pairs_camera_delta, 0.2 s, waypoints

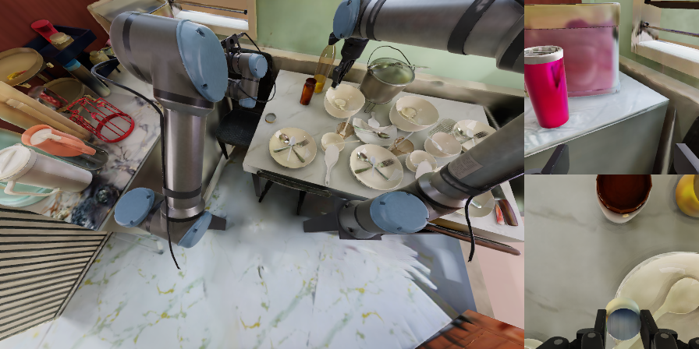R 340 -419 670, 1 38 92, 71 -65 26, 31. L -219 -577 739, -67 -52 53, 71 -66 25, 87. Camera 648, -1 -38 -92

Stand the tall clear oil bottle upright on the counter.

R: position x=+5 y=-16 z=-4 rotation rx=+0.0 ry=-0.3 rz=-0.7 grip=-14 | L: position x=+16 y=+3 z=+1 rotation rx=-0.3 ry=+0.8 rz=+1.9 grip=+1
